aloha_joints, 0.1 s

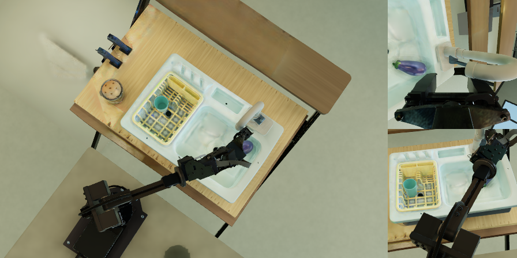R joints -37 -8 16 27 38 52, 332 -194 171, 70 -18 -69, 67 -17 72, 49. Camera 81 -193 1473, 16 9 -98, 53 -85 1
[-0.643, -0.141, 0.273, 0.463, 0.667, 0.908, 0.99]

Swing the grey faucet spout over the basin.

[-0.635, -0.152, 0.285, 0.457, 0.665, 0.914, 1.00]
